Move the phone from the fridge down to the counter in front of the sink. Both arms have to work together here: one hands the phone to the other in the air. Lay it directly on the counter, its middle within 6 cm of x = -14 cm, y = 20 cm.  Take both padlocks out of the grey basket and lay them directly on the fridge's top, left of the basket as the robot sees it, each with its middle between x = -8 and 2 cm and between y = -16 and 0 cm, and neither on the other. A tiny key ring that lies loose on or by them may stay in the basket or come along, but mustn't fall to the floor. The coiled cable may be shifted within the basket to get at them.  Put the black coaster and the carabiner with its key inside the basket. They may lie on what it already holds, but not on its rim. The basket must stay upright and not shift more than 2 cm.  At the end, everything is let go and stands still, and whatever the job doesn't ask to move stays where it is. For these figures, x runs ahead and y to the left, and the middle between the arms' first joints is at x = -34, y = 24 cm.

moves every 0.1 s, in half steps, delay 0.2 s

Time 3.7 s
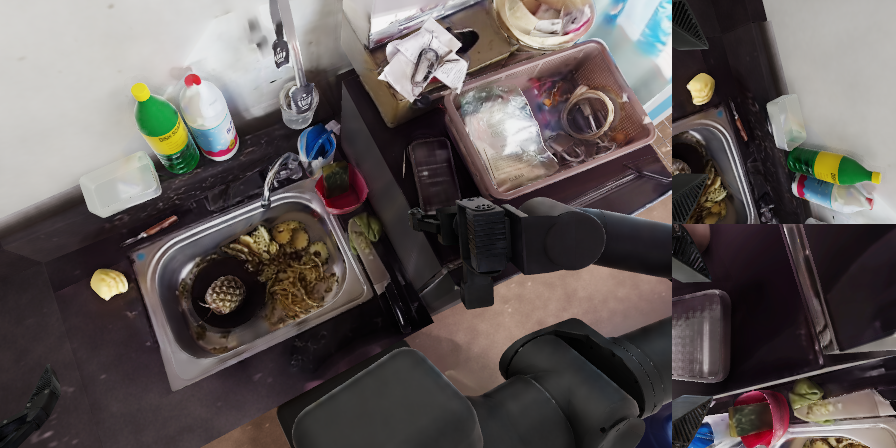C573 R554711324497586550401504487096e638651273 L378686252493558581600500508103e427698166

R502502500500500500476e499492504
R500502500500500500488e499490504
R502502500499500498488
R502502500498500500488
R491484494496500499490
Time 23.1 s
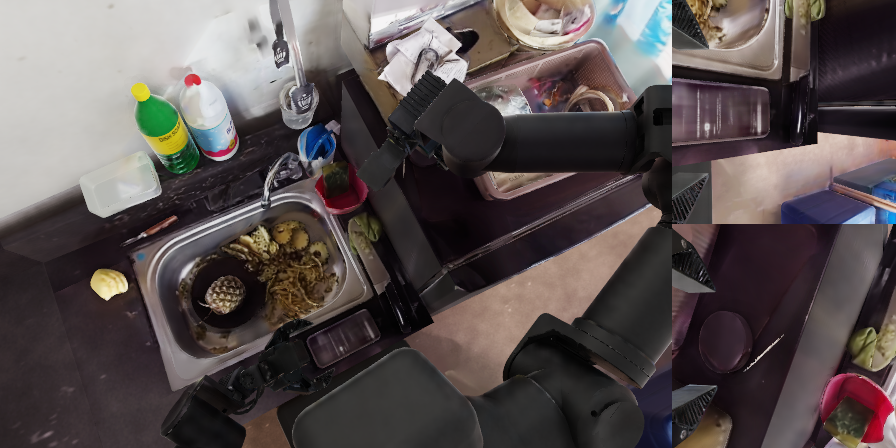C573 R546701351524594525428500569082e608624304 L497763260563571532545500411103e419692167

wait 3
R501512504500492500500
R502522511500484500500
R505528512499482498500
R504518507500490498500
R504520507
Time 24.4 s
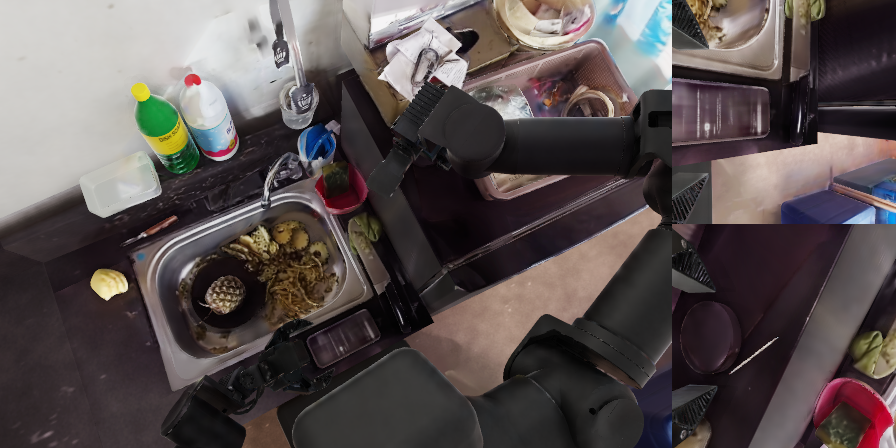C573 R548710354521594527421500562082e610627304 L497763260563571532545500411103e419692167

R501502502500500500472
R500500502500500500477
R500500502500500500487
R500500502500500500487
R500500502500500500487
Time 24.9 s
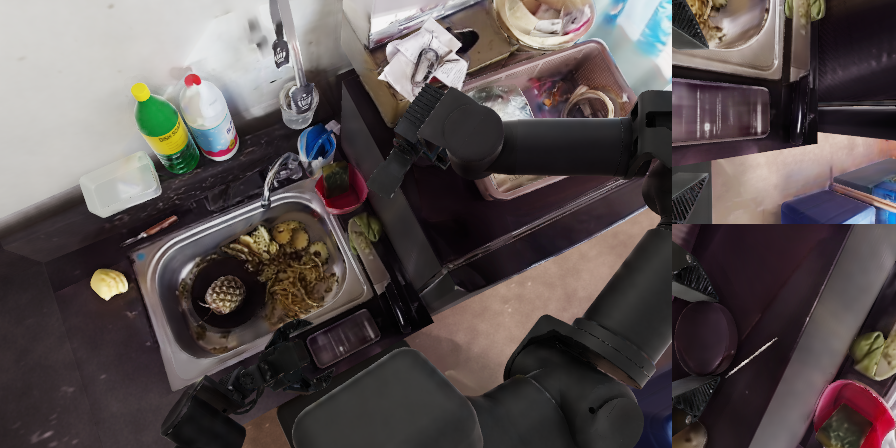C573 R548710354522594526422500562067e609625303 L497763260563571532545500411103e419692167

R484472482
R470442462
R464418460499500504490
R473414467497502505490e498456489
R490406481491512512490e515462479
R508398492487518519490
R516392500484522523490
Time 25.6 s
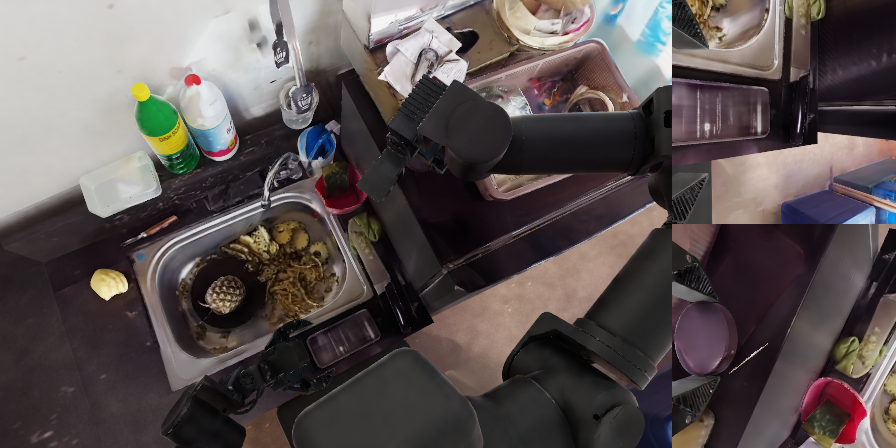C573 R543694344519596520424502565067e610621302 L497763260563571532545500411103e419692167

R519392498484524523490
R518392500484524525490
R521394499482522524490e521476474
R512434503490514514490e511476482
R506472508501506502490
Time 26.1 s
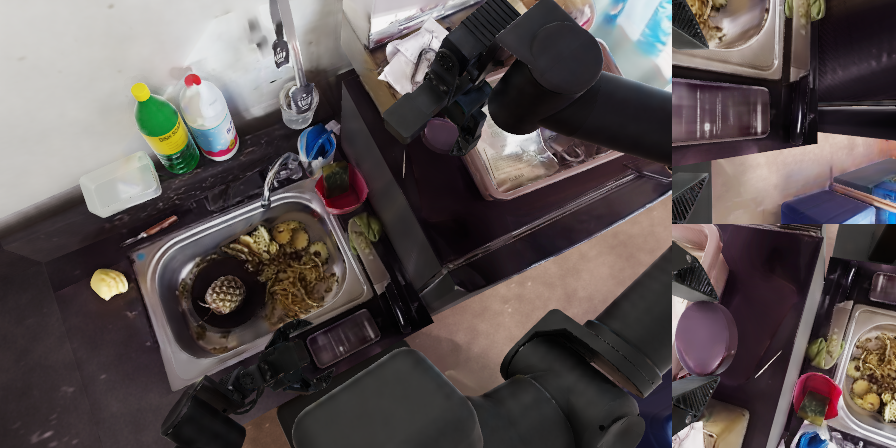C573 R548669342502600499438501579067e616618296 L497763260563571532545500411103e419692167

hold
hold
hold
R504500507500506500490e500500500
R518502527497522503490e500500502
R538506556497544505490e497500503
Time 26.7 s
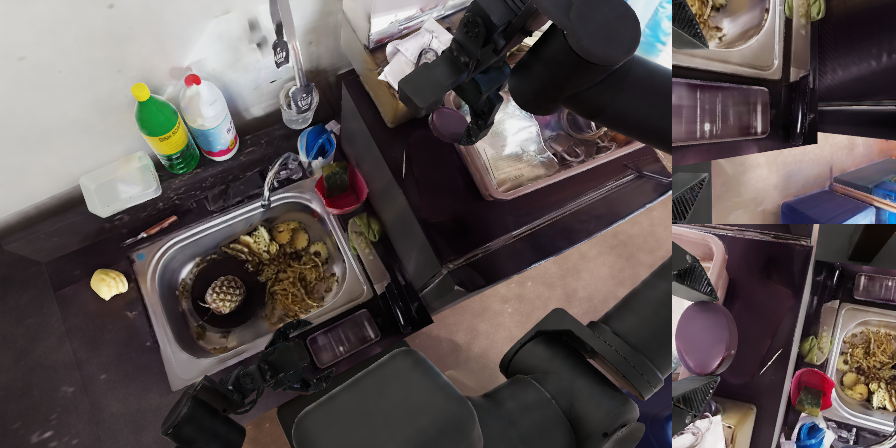C573 R549665343500600500441500581067e617616295 L497763260563571532545500411103e419692167

R561510579494564507490e495500505
R585514593495578505490e492500506
R608518596495590505490e492502508
R628520591497596503490e492502506
R644520576500596500490e492502506
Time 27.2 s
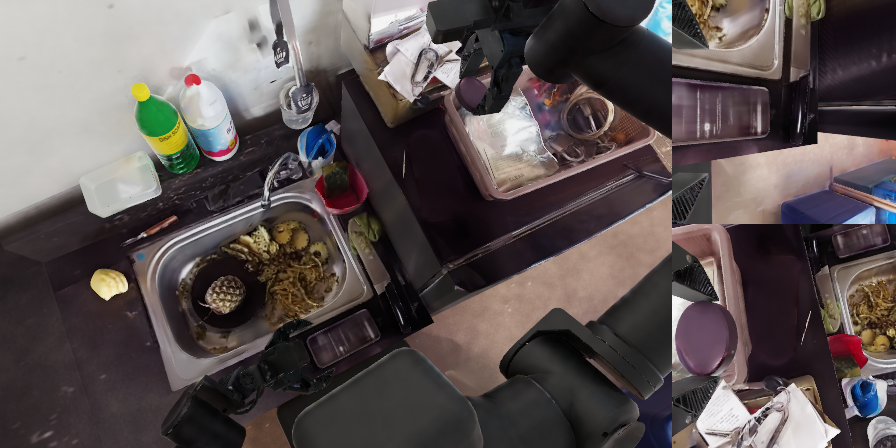C573 R566668363494600498496502600067e616616296 L497763260563571532545500411103e419692167

R648518559500592498490e492500506
R642514541500586498490e492500506
R624510522501574496490e492500506
R597506509501556496490e495500505
R559502504501532496490e495500503
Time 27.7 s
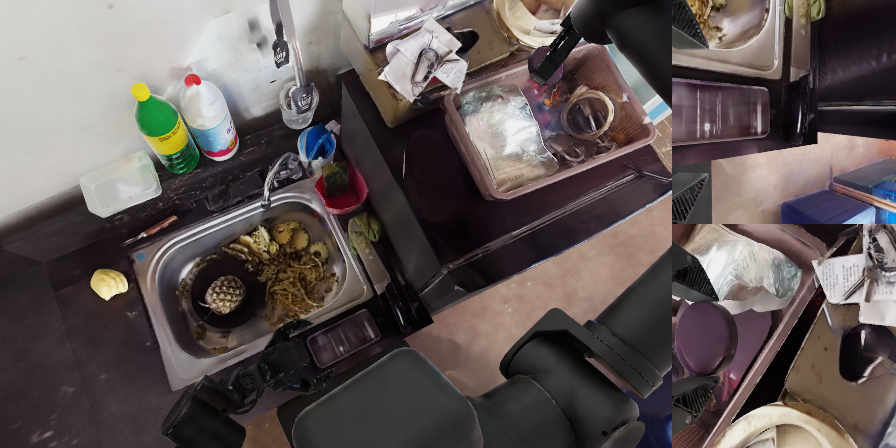C573 R601671376495600503568501573067e614616297 L497763260563571532545500411103e419692167

R524500502500514498490e498500501
R506500501
hold
hold
hold
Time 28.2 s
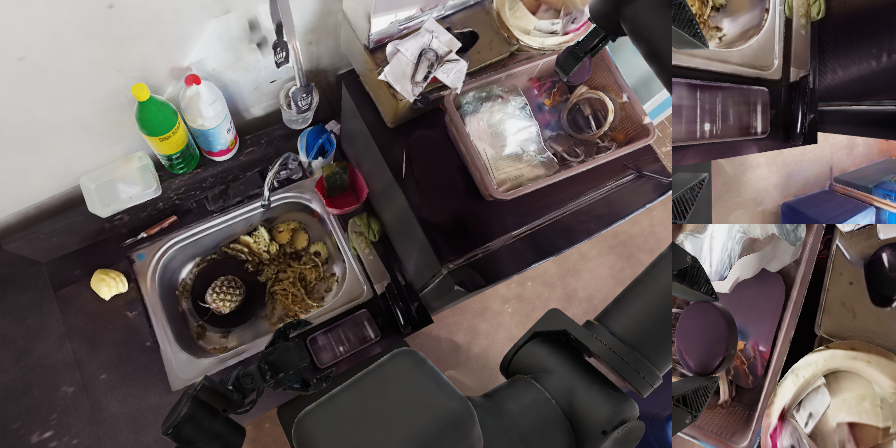C573 R608672376497600504578500563067e613616298 L497763260563571532545500411103e419692167

hold
R500504500e500500500
R500516500498498500490e500500500
R502532499496496499490e498498501
R504548499497494497490e496498501
R506556499497494497490e496496501
R503560497497496497490e495496503
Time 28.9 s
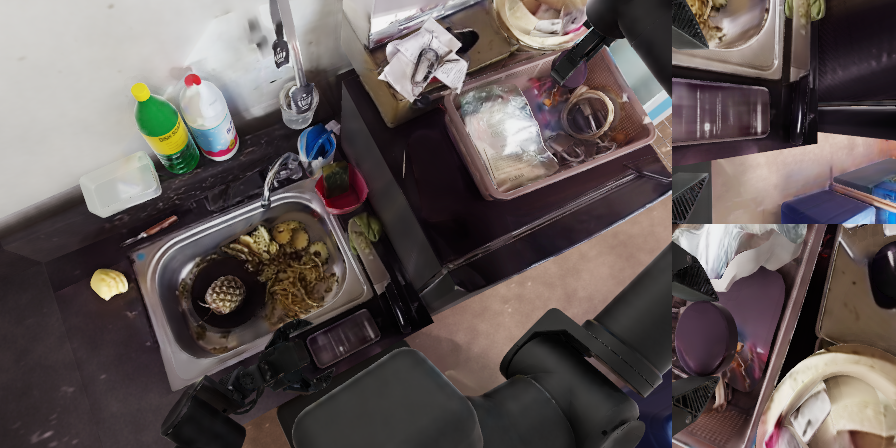C573 R608678377497600503576501564067e613616298 L497763260563571532545500411103e419692167

R505562497e493496502
R502562499e496494501
R504556499502502500490e496494501
R506550499504504501490e498494500
R506540499502506500490e498496500
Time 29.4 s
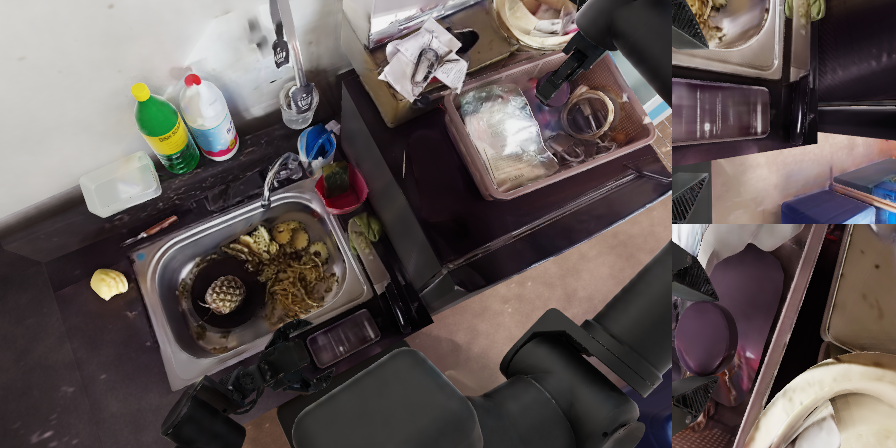C573 R607693376497600502576501566067e612615298 L497763260563571532545500411103e419692167

R504528499502504499490e498498501
R504518501e498498500
R502508499e500498500
hold
hold
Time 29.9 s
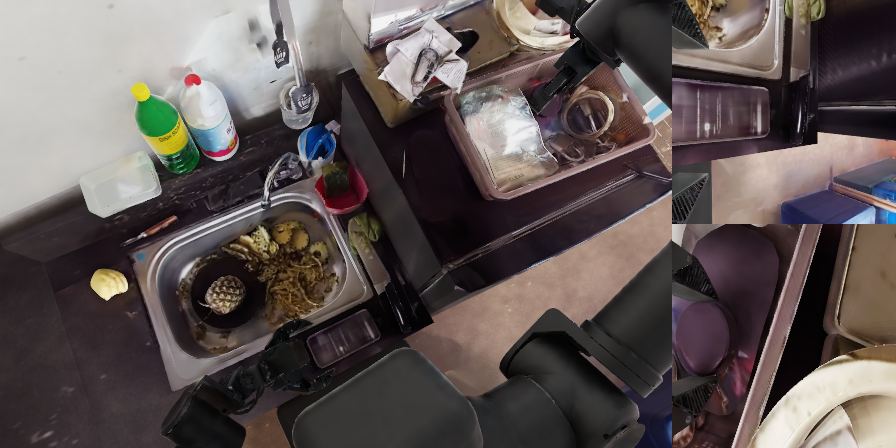C573 R608700376497600504577500563067e611614298 L497763260563571532545500411103e419692167

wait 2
R500508500
R500514500
R499512498500502502514
R498506500500502502509
R500502500500500500507
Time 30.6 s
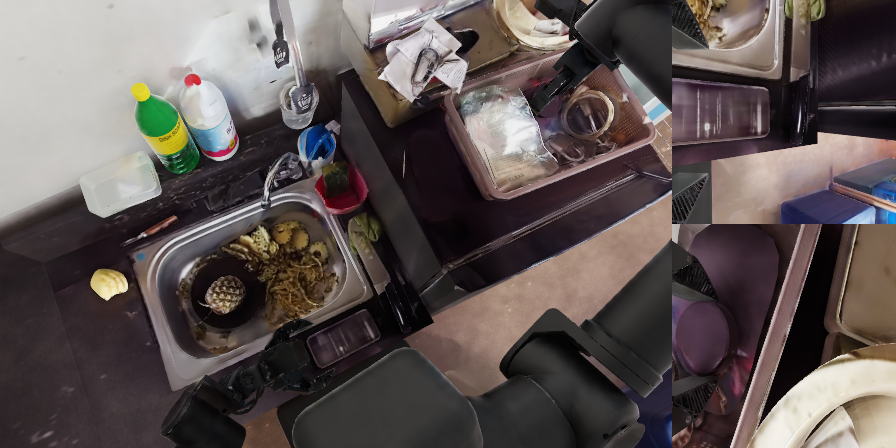C573 R608701377497600504578500563071e611614299 L497763260563571532545500411103e419692167

hold
hold
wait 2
R501476496
R502450492
R505442479500500500476
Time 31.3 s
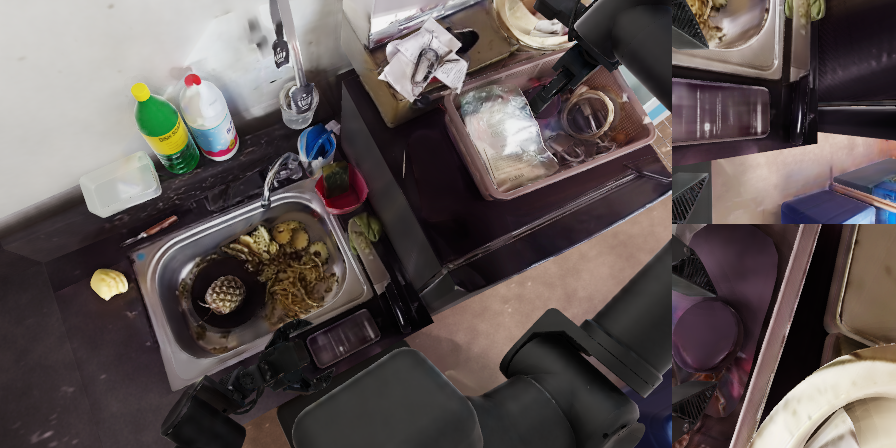C573 R608700376497600504577500563075e612613298 L497763260563571532545500411103e419692167

R510446467500500500476
R506468477500500502481
R502488492500502502493
R503502497
R503502497
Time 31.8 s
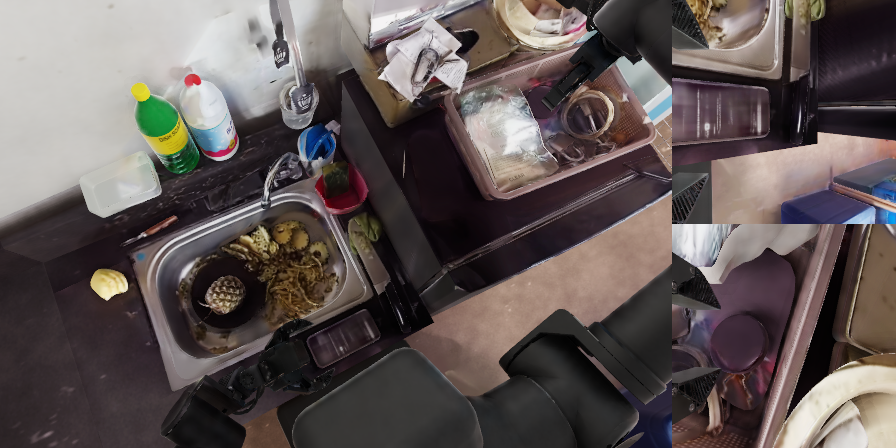C573 R609690372497600504577500563052e615609293 L497763260563571532545500411103e419692167

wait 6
R502500499500498498500e505498495
R508498492503492497500e512492486
R517496481503486497500e519484472
R524496471503482497500e528480461
R526500461501482496500e532480454
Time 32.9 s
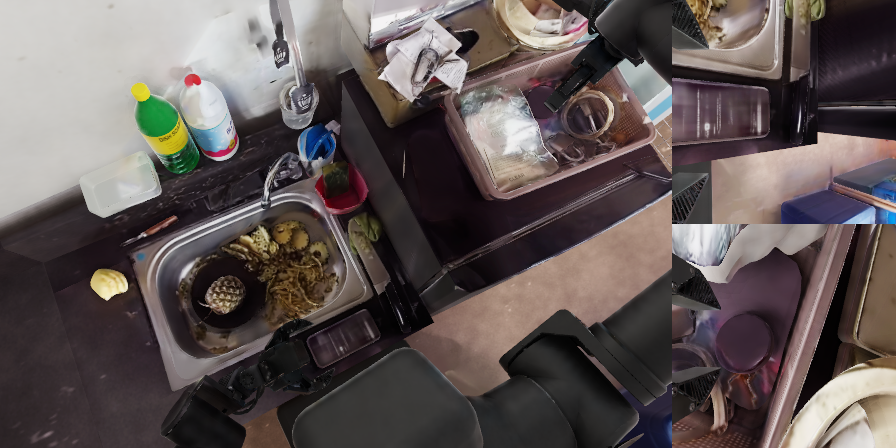C573 R611690369498600504574498568052e618608289 L497763260563571532545500411103e419692167

R523506454500480498500e535482449
R517514448500480502500e536486447
R511520447499484504500e533492448
R505518456499488504500e526496459
R501512471499492504500e517500473
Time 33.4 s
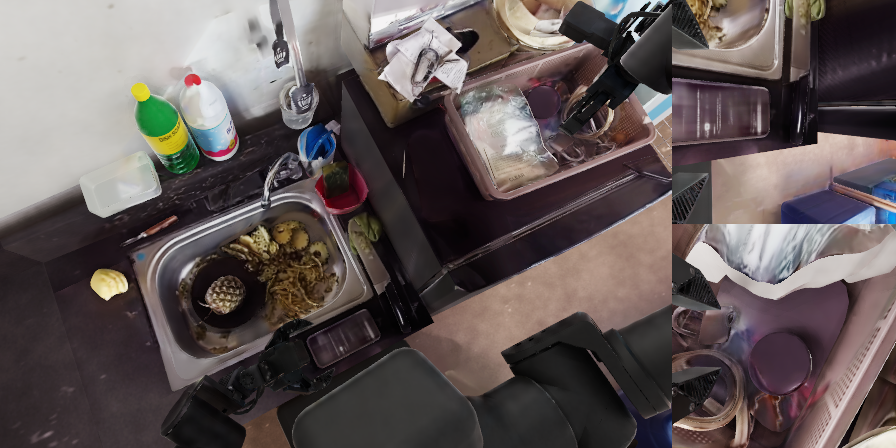C573 R616693358498600503563499577052e624605281 L497763260563571532545500411103e419692167

R500504490e510500486
hold
hold
hold
hold
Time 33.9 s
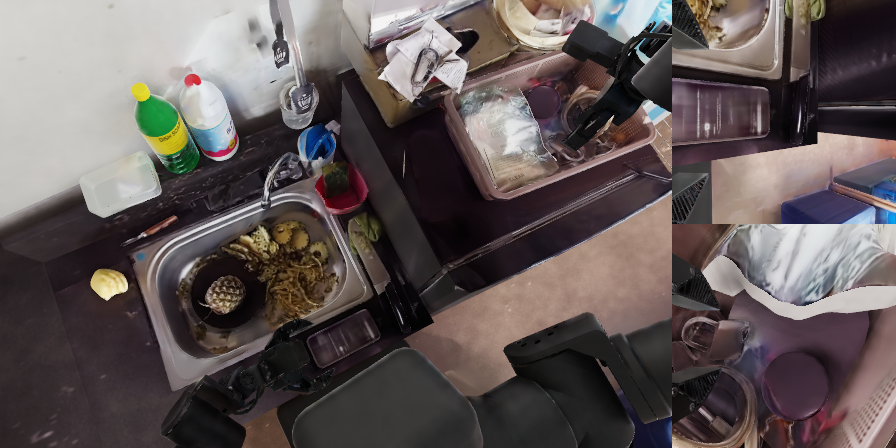C573 R616695354496600503561500580052e627605276 L497763260563571532545500411103e419692167

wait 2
R498512500
R500524502
R500530500500502500500
R502524500
R500524498
R500528500
R500528498
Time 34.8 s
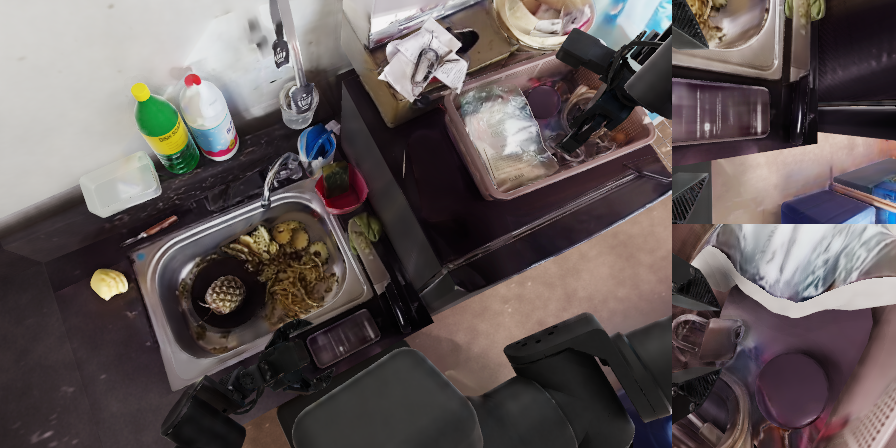C573 R616700355496600503561500579052e628608277 L497763260563571532545500411103e419692167

R500520498
R500514500
R502510499500500498472
R502506500500500498472
R502504499500502500478
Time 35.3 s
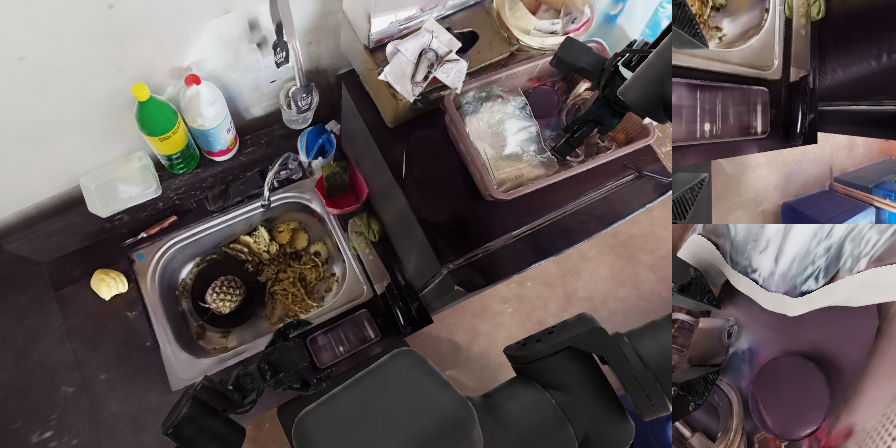C573 R615704355496600503561500579047e629610278 L497763260563571532545500411103e419692167

R500502498500502500482
R500502498500500500482
R500502498498500500482
R500458498
R498416500
